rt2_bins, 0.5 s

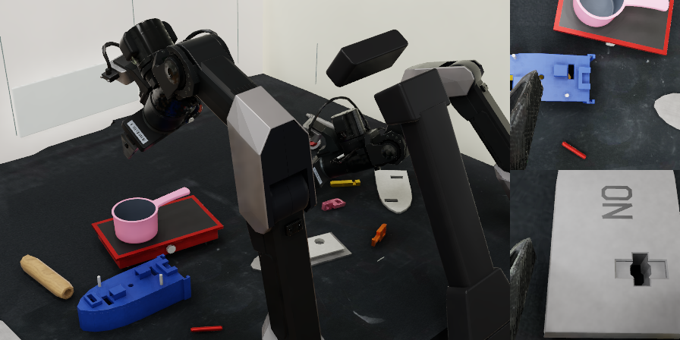R 495 -168 27, 82 29 -49, 34 -94 1, 94. L 367 284 325, 66 -21 -72, -3 -97 26, 94. Camera -491 881 843, 64 -60 -49, -68 -73 0

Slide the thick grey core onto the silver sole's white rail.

0 137 131 123 128 128 128 0 128 128 128 128 128 128 0
